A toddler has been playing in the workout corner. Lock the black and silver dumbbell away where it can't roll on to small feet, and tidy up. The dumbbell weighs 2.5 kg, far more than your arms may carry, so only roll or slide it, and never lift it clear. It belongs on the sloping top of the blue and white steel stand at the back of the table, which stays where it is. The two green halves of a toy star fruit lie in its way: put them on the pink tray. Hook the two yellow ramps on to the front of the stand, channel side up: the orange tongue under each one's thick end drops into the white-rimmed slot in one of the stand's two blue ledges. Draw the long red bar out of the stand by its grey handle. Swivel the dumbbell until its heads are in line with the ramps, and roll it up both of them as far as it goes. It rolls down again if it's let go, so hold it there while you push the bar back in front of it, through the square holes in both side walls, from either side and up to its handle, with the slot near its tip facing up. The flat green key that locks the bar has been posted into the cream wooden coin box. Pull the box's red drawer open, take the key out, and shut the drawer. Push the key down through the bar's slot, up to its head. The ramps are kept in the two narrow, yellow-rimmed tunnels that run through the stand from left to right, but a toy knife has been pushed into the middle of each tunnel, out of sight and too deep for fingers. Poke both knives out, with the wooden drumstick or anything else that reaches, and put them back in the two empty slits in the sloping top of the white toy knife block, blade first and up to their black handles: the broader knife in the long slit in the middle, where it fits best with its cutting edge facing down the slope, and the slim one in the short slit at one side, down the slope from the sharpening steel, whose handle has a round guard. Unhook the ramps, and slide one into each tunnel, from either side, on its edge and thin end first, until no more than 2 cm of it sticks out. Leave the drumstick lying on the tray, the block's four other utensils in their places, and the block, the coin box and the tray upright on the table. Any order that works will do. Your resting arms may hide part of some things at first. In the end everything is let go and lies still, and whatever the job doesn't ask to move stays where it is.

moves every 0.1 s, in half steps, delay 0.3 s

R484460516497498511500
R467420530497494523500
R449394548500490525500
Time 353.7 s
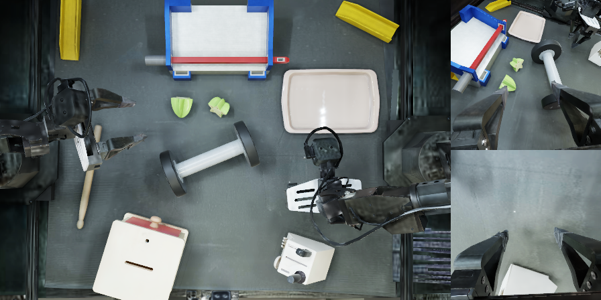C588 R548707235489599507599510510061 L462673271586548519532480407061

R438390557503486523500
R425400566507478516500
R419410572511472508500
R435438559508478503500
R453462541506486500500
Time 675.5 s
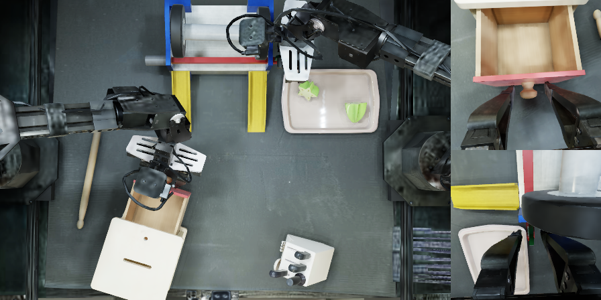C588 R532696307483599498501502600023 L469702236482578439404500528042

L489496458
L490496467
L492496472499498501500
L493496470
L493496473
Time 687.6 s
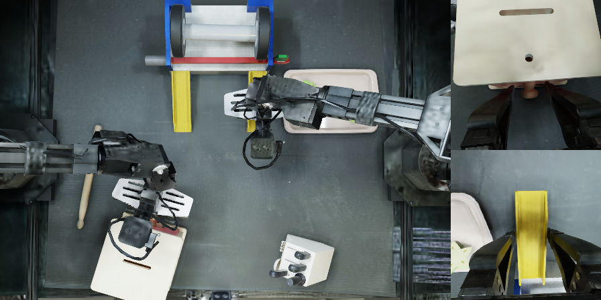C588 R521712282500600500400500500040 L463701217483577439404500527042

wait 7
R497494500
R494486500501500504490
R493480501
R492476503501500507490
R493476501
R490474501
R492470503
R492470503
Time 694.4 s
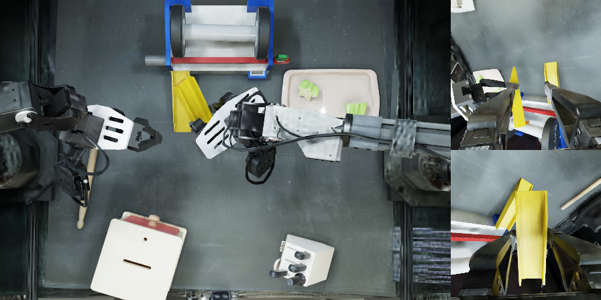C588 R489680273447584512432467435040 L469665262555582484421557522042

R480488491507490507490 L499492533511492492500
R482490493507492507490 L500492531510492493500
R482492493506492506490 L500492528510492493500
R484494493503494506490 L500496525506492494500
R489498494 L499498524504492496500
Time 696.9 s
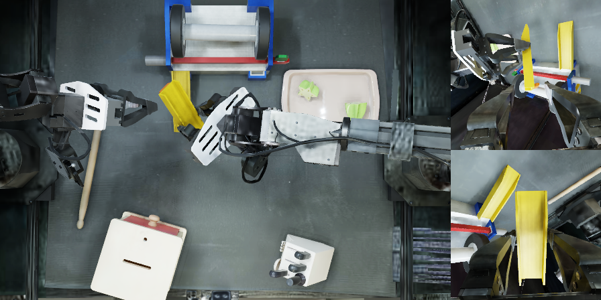C588 R484677271440580512441466427040 L470656275569572504430566528042

L499506510
L500506506
L500506503
hold
hold
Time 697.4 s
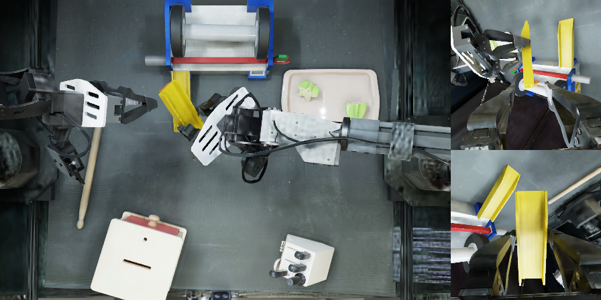C588 R484677271440580512441466427040 L470656276570572505430566527042

hold
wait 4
L513512501
L524522504
L528528500500502500500
L523524497
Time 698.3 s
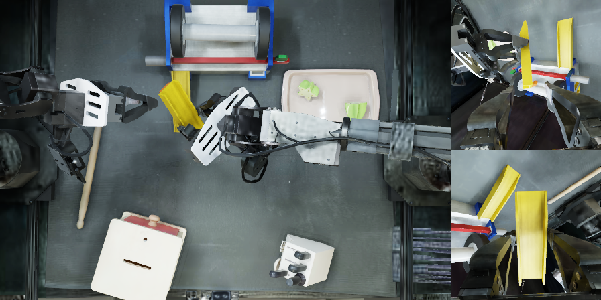C588 R484677271440580512441466427040 L470657277569572505430566527042

L520518494
L517514492
L517512492
L514512492
L514512492
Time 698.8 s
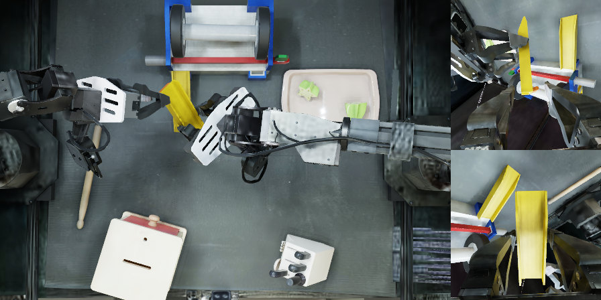C588 R484677271440580512441466427040 L475662279569572506429566526042

L513512490
L510508490
L506502489
L504500490
L503500492
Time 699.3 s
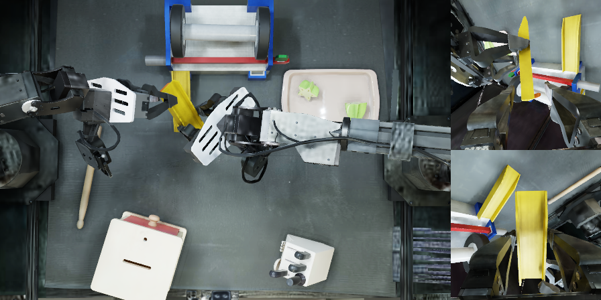C588 R484677271440580512441466427040 L477665279569572506429566527042

L503500492
L501498490
L503496492
L500498494
hold
hold
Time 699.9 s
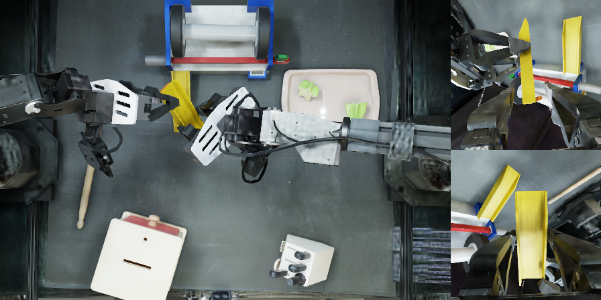C588 R484677271440580512441466427040 L478665278569572505430566527042

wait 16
L500500500500500500465
L500500500501500501465
L500500500501500501478
L500500500500500500491
L500500500500500500491
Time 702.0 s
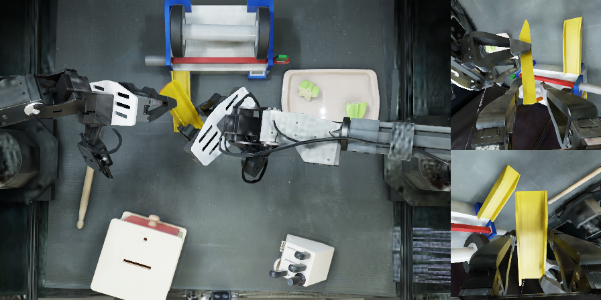C588 R484677272440580512441466427040 L478665277569572505430566528017

L501498501500500500491
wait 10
R500502500501500499518
R500500500501500501518
R500502500500500500513
hold
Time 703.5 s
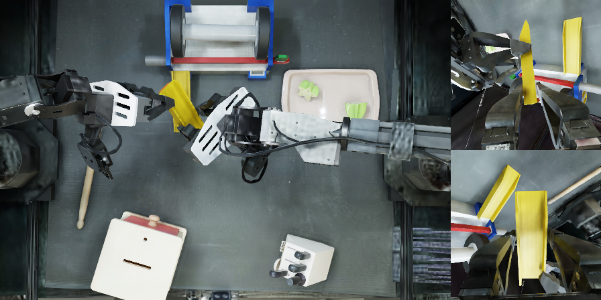C588 R484677272441580512441467426043 L478665277569572505429565528017

hold
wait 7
L480522508499498499490
L462544513497496500490
L446560520494490503490
L441544534484480504490
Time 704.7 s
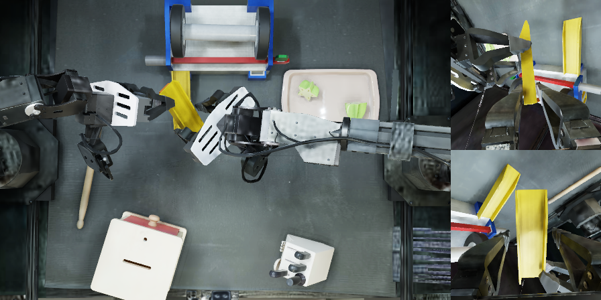C588 R484677272440579512441467426056 L478665277570572504430566529017

L442524544476470504490
L441512551472464506490
L439510549469464506490
L441510548469464506490
L442508549469464506490
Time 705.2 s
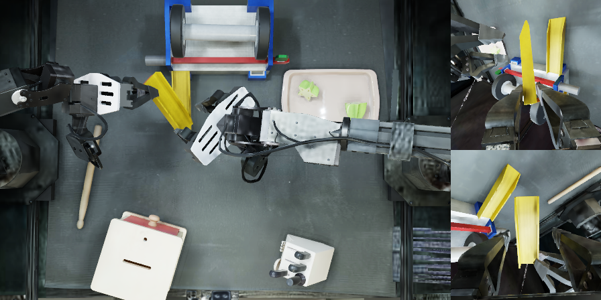C588 R484677272440579512441467426056 L467670285568573507427568511017

L443506548469464506490
L446500548470464504490
L448498549472464503490
L449494551472464503490
L449500551469464503490
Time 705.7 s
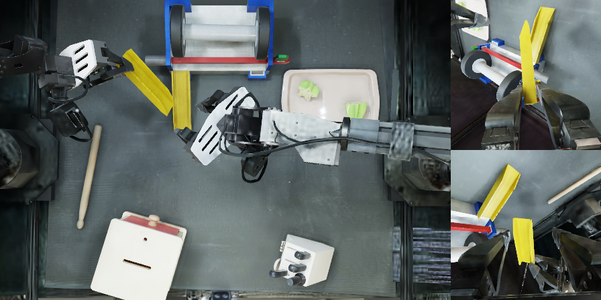C588 R484677272440579512441467426056 L455671296564577509426564477017

L452504548469464503490
L455506548469464503490
L459510547469464503490
L463518545469464503490
L467522544470464504490
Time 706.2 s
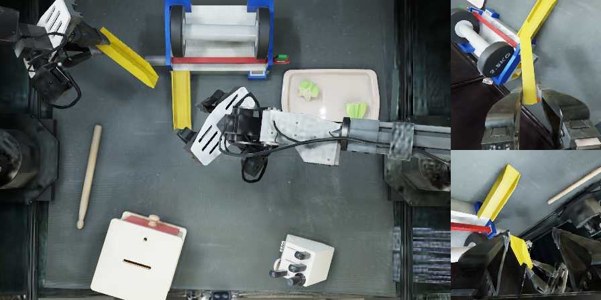C588 R484677272440579512441467426056 L445670307560580509436554446017

L472526540472464503490
L475530540472466503490
L477538540470466504490
L480544540469464503490
L487548535470464501490
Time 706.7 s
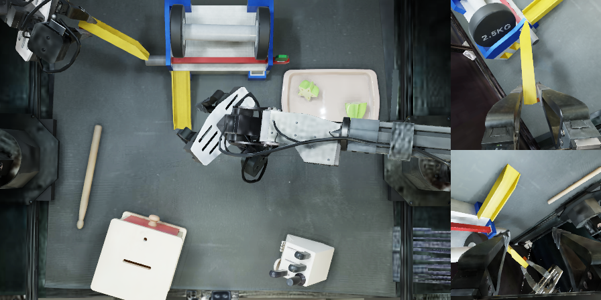C588 R484677272440579512441467426056 L439675316556583508454539421017

L490550535470464501490
L491554534472466503490
L493554535472466503490
L494536523482476501490
L496530521484480501490
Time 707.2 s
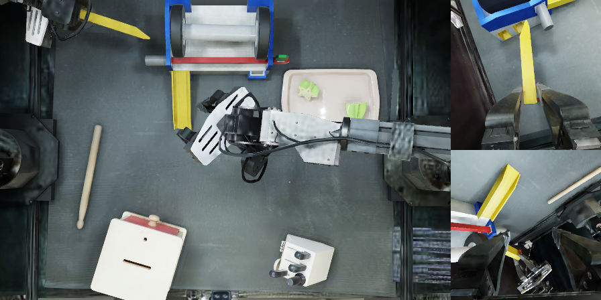C588 R484677272440579512441467426056 L436685324552585504477519405017

L497530517483480500490
L496530521483478500490
L494522514487484501490
L501514510493490501490
L507512504494492500490
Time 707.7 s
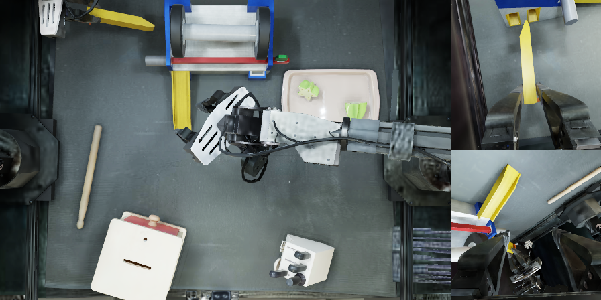C588 R484677272440579512441467426056 L436693330551586501493505400017

L511510503496494499490
L514508500
L516508499497498500490
L516508499496498501490
L514506497
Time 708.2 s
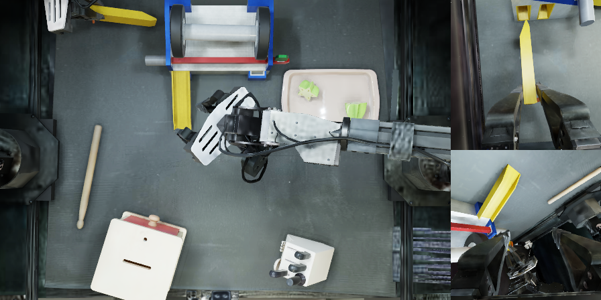C588 R484677272440579512441467426056 L437696332551586501500502400017

L507504496
L503502494
L501498496
L501498493
L501498493
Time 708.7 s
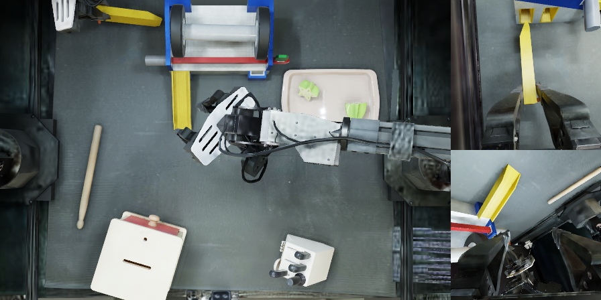C588 R484677272440579512441467426056 L439698332550586501501500400017

L501498496
L499496496
L500498497
L500498497
hold
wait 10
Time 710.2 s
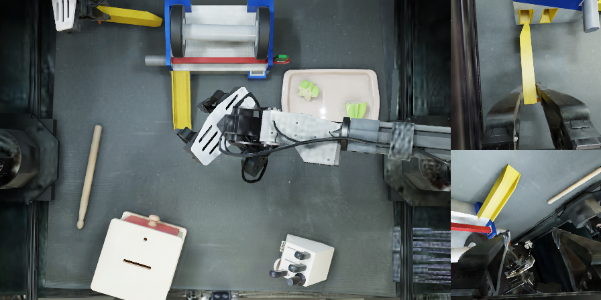C588 R484677272440579512441467426056 L439698332550587500501500400017

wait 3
L506500497
L511500497
L516500499
L516502499501498499490
L518502501
L518502501
L514506500500500489490
L510506501500500480490
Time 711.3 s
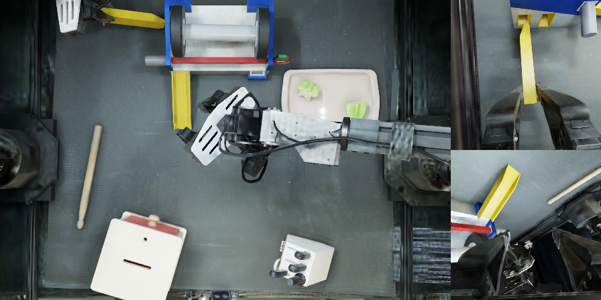C588 R484677272440579512441467426056 L442698331551586501501500400017

L501514501499498476490
L497518506497496477490
L499520504497496477490
L500516506497496483490
L500518503497496483490
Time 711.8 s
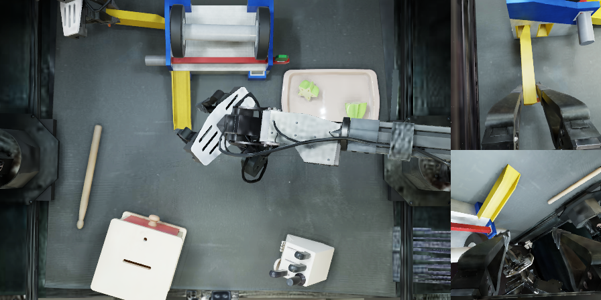C588 R484677272440579512441467426056 L444699331560580501500501400017

L499518504497496480490
L499520504496496479490
L500516503496496482490
L506510503497496489490
L510510501497496492490
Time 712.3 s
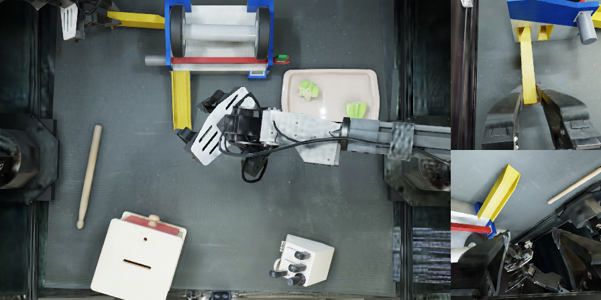C588 R484677272440579512441467426056 L444702331570571501500502400017

L510508501499498493490
L511508500497498494490
L516508496
L518508496
L514506497
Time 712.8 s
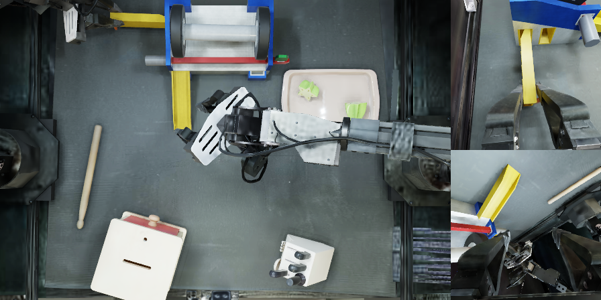C588 R484677272440579512441467426056 L446703331575567502502501400017

L508506497
L504506499
L503506500
L503506500
L503504500
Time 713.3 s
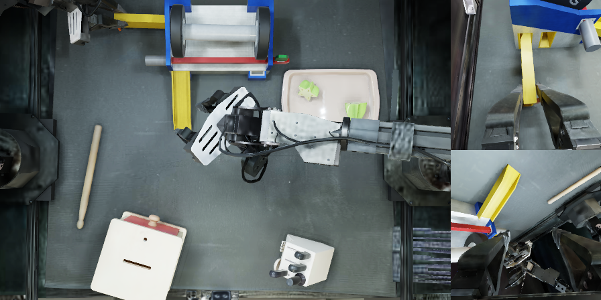C588 R484677272440579512441467426056 L447703331575566502503500400017

hold
hold
hold
hold
L520502500500502497490
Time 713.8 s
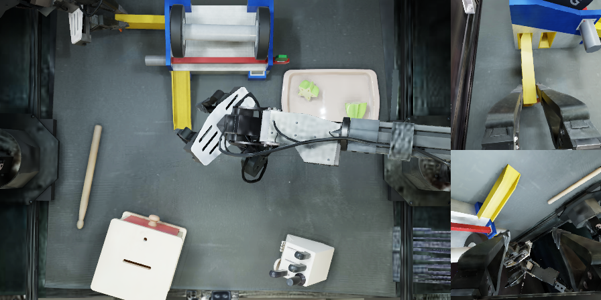C588 R484677272440579512441467426056 L448704330575566502503499400017

L538506501500500494490
L555504501
L559502500
L552500501500500497490
L544498501
L537498500
L530498499
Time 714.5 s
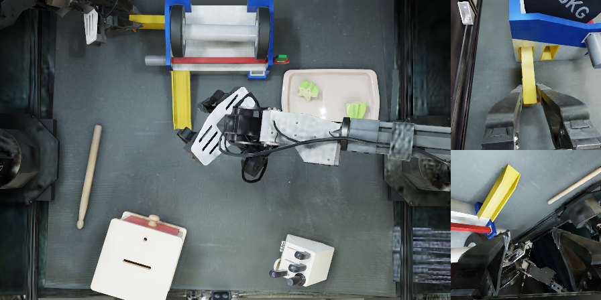C588 R484677272440579512441467426056 L457705331577564501502500400017

L523498500
L521498501
L523496500
L520498500
L518498501
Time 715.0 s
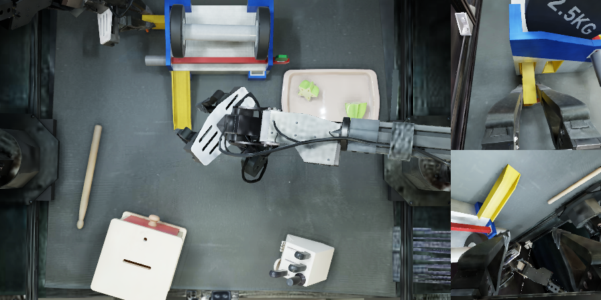C588 R484677272440579512441467426056 L463705331578563501502500400017

L513498501
L507498501
hold
L503498500
hold
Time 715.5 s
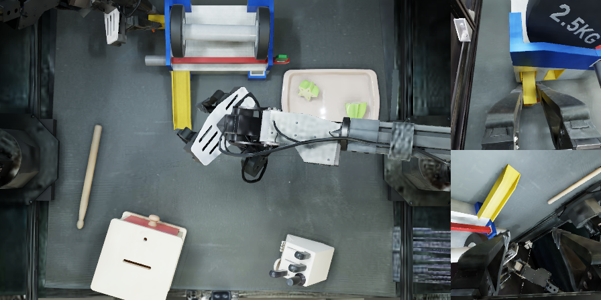C588 R484677272440579512441467426056 L466705331578563501502500400017

L503498500
hold
hold
hold
hold
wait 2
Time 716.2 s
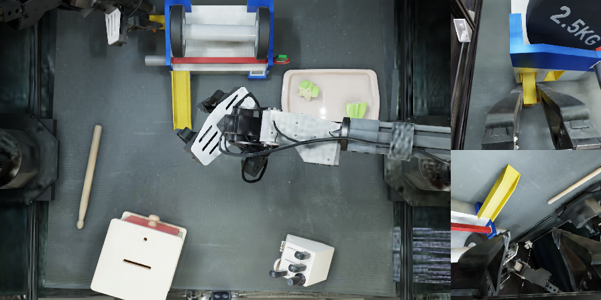C588 R484677272440579512441467426056 L466705331578563501502499400017

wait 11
L500500500501500499514
L500500500501500499512
L500498500500500500509
hold
hold
hold
hold
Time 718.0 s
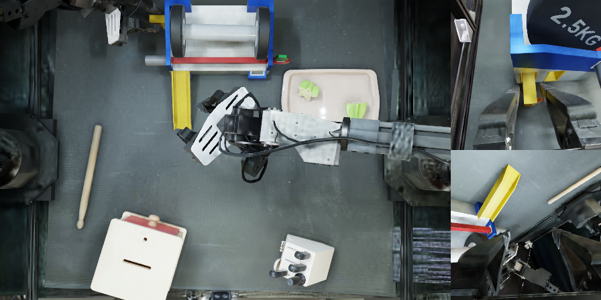C588 R484677272440579512441467426056 L466705331578563501502500400027

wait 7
L496484501
L490472499
L476472499501500501500
L465478496501500504500
L448496493500498511500
L442506490499498513500
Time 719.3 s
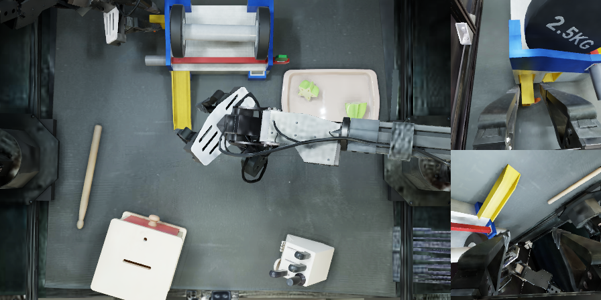C588 R484677272440579512441467426056 L466701330578563501501500400027

L459508493499500510500
L467518496499500507479
L475526494499500507479
L476526496499498507489
L483528500
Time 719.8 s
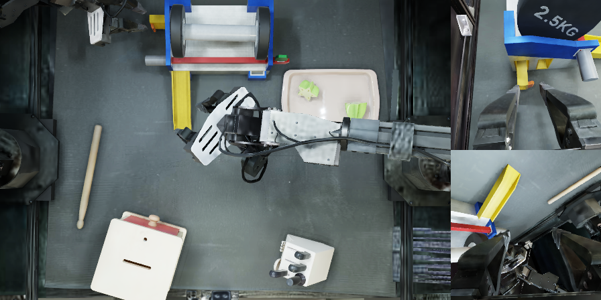C588 R484677272440579512441467426056 L458700328574568501501501400018

L489526500
L493530501
L494532500
L494534497
L494530497
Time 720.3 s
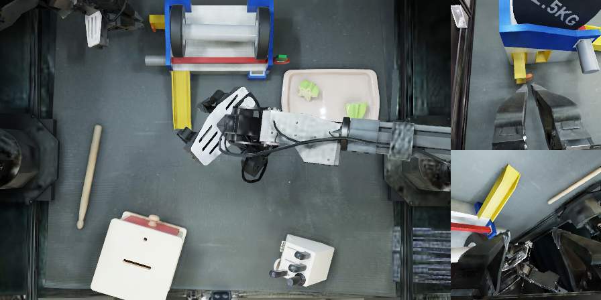C588 R484677272440579512441467426056 L457703328572569502501502400004

L494526497
L494520497
L494520494
L496518496
L493518496
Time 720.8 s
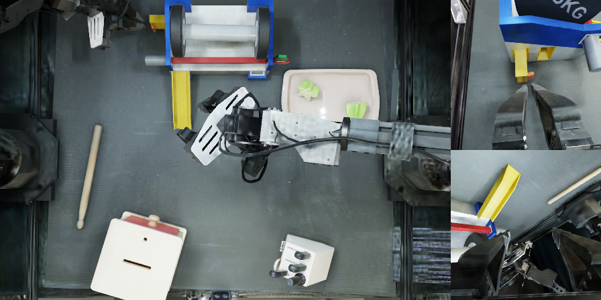C588 R484677272440579512441467426056 L457705329572569502501501400004

L494518494
L496514496
L496506499
hold
hold
hold
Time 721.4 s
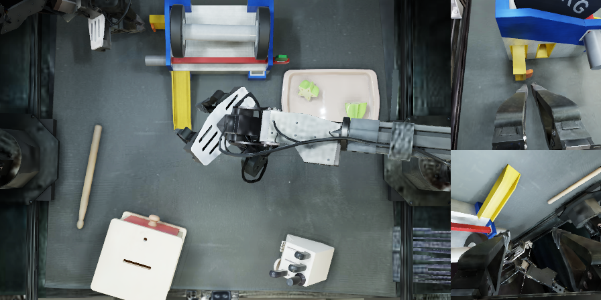C588 R484677272440579512441467426056 L456707328572570501501500400004

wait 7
L516500499
L530500501
L540500503
L545496503
L542494503
L528494506
L524492507
L525492506
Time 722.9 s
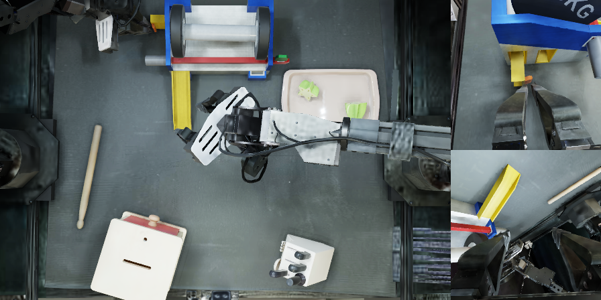C588 R484677272440579512441467426056 L461709327571570501501499400004

L528492506
L530492504
L531492506
L525492506
L518492504
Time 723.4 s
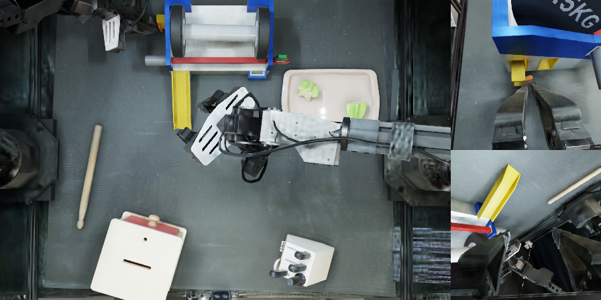C588 R484677272440579512441467426056 L464709328571571501501499400004

L514490506
L513492504
L513492504
L513492504
L510494504
L507496501
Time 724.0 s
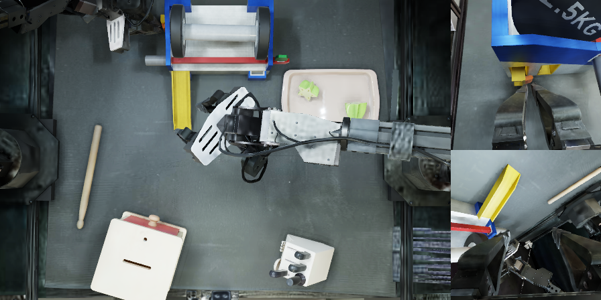C588 R484677272440579512441467426056 L466709328571570501502500400004

L504496501
hold
hold
hold
hold
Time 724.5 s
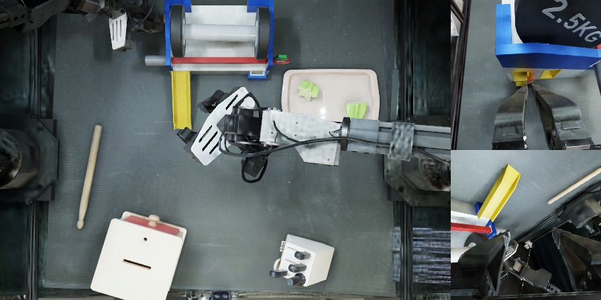C588 R484677272441580512441467426056 L467708328571570501502500400004

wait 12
R497502500499502499500
R492508506494508494500
R482518513487518487500
R470522521482526482500
R467532527479534476500
R470538533475540472500
R473544535473546467500
R480546537475548466500
R489548534476550465500
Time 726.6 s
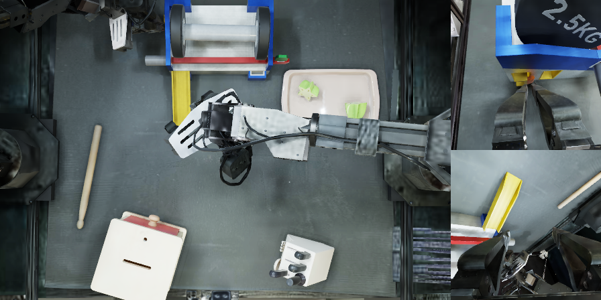C588 R478684274456589511423469444056 L467708328571570501502500400004

R494544531477548466500
R503542528479546467500
R508534523483542472500
R513526518487536476500
R511516514492528480500
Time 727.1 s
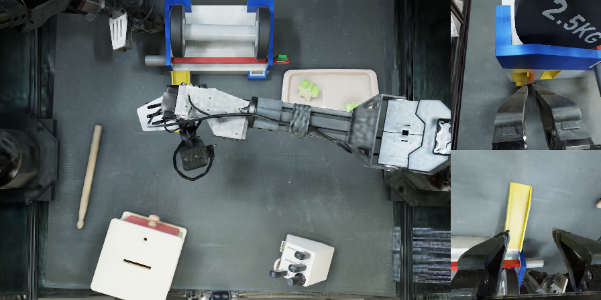C588 R476696280485599505403486480056 L467708328571570501502500400004

R508506511493518487500
R506496508496510496500
R501490507
R499486507
R499486507
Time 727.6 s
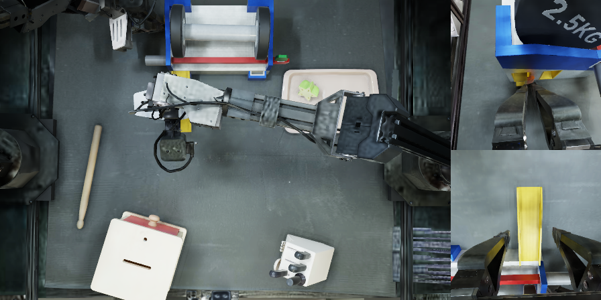C588 R478702281500600500400500498056 L467708328571570501502500400004

R500488506
R500488508
R500490506
R500488506
R499488501
R499490499
R497488497
